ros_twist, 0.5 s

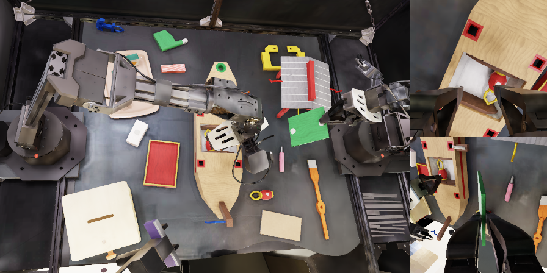R 4 -230 224, 5 53 -85, -1 -85 -53, 5. L -11 -10 106, 1 -3 -100, -41 91 -3, 36. Camera -255 197 861, 31 -18 -93, -4 -98 18

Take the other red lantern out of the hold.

right_twist: {linear: {x: 0.000, y: 0.000, z: 0.000}, angular: {x: 0.00, y: 0.00, z: 0.00}}
right_gripper: {position: 0.000}
left_twist: {linear: {x: 0.026, y: 0.024, z: -0.005}, angular: {x: 0.08, y: 0.02, z: -0.31}}
left_gripper: {position: 0.036}
